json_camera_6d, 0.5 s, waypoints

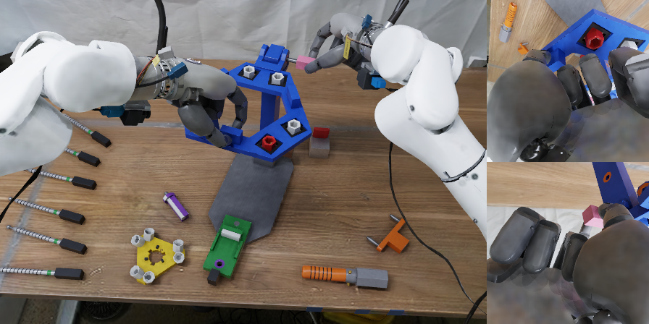R 124 -183 822, -47 39 79, -36 73 -58, 16, tips -27 -154 232, -25 -177 234, -7 -141 131, 15 -145 126, 32 -144 124. L -18 -41 694, 23 67 71, 34 -74 59, 12, tips -44 150 234, -45 170 235, -18 134 146, 1 139 144, 16 150 121. Camera 853, 1 -61 -79
{"right": {"position": [0.124, -0.183, 0.822], "rotation": [0.803, 0.561, 0.204, -0.362, 0.730, -0.579], "gripper": 0.016, "thumb": [-0.027, -0.154, 0.232], "index": [-0.025, -0.177, 0.234], "middle": [-0.007, -0.141, 0.131], "ring": [0.015, -0.145, 0.126], "little": [0.032, -0.144, 0.124]}, "left": {"position": [-0.018, -0.041, 0.694], "rotation": [-0.913, -0.109, 0.394, 0.341, -0.736, 0.586], "gripper": 0.012, "thumb": [-0.044, 0.150, 0.234], "index": [-0.045, 0.170, 0.235], "middle": [-0.018, 0.134, 0.146], "ring": [0.001, 0.139, 0.144], "little": [0.016, 0.150, 0.121]}}

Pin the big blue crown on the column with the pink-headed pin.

{"right": {"position": [0.107, -0.188, 0.824], "rotation": [0.804, 0.558, 0.206, -0.360, 0.733, -0.577], "gripper": 0.000, "thumb": [-0.027, -0.153, 0.232], "index": [-0.025, -0.177, 0.233], "middle": [-0.007, -0.141, 0.131], "ring": [0.015, -0.145, 0.126], "little": [0.032, -0.144, 0.124]}, "left": {"position": [-0.018, -0.041, 0.694], "rotation": [-0.913, -0.108, 0.393, 0.339, -0.737, 0.585], "gripper": 0.000, "thumb": [-0.044, 0.150, 0.234], "index": [-0.045, 0.170, 0.235], "middle": [-0.018, 0.134, 0.146], "ring": [0.001, 0.139, 0.144], "little": [0.016, 0.150, 0.121]}}
